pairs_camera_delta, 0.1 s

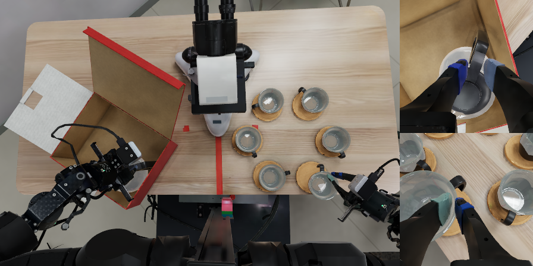R 354 116 788, -56 -44 70, 65 -76 4, 6. L -179 82 774, 36 -10 93, 58 80 -15, 18. Camera 926, -7 -14 -99

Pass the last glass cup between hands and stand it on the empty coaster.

R: position x=+18 y=+7 z=+5 rotation rx=-0.3 ry=+0.4 rz=+2.1 grip=-6 | L: position x=-16 y=+4 z=+6 rotation rx=-0.8 ry=-1.0 rz=-3.8
